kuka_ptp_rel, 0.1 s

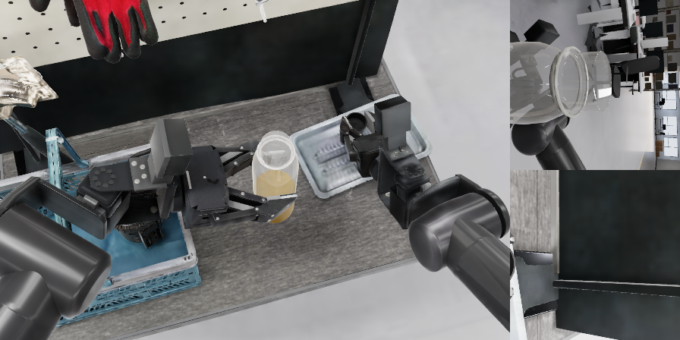R joints -18 -17 26 -58 -30 3 -11, 597 -255 42, 89 0 -46, 0 -100 0, 38. L joints -35 35 -50 -97 35 12 -49, 423 -48 290, -4 -97 -24, -100 5 -2, 54. Camera 149 59 921, 42 -12 -90, -27 -96 0

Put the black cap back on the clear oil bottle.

R: PTP_REL {A1 1.76, A2 -2.32, A3 -0.11, A4 -6.52, A5 -0.49, A6 3.28, A7 -1.82}
R: GRIP(0.0)
L: GRIP(12.2)
